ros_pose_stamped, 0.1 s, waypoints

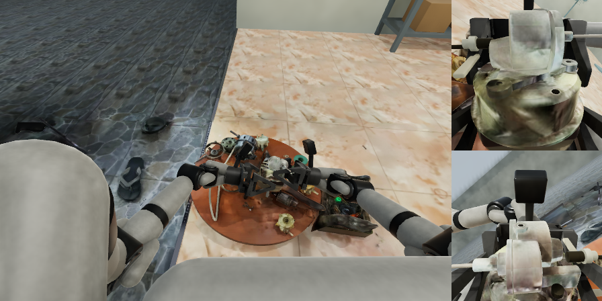R 489 -87 210, 9 98 15, 83 1 -56, 79. L 468 -72 179, -8 -98 -16, -82 -2 57, 84. Base. Camera 65 58 744, 69 0 -73, 0 -100 -1
right_pose: {position: {x: 0.4885, y: -0.0868, z: 0.2095}, orientation: {x: -0.589, y: -0.277, z: -0.383, w: 0.656}}
right_gripper: {position: 0.0788}
left_pose: {position: {x: 0.4678, y: -0.0716, z: 0.1791}, orientation: {x: 0.662, y: -0.377, z: 0.272, w: 0.589}}
left_gripper: {position: 0.0844}
base: {forward: 0.0000, left: 0.0000, turn_left: 0.000}

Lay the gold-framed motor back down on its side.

right_pose: {position: {x: 0.4822, y: -0.0838, z: 0.2128}, orientation: {x: -0.572, y: -0.354, z: -0.428, w: 0.603}}
right_gripper: {position: 0.0381}
left_pose: {position: {x: 0.4673, y: -0.0724, z: 0.1784}, orientation: {x: 0.608, y: -0.424, z: 0.352, w: 0.572}}
left_gripper: {position: 0.0428}
base: {forward: -0.0002, left: -0.0002, turn_left: 0.000}
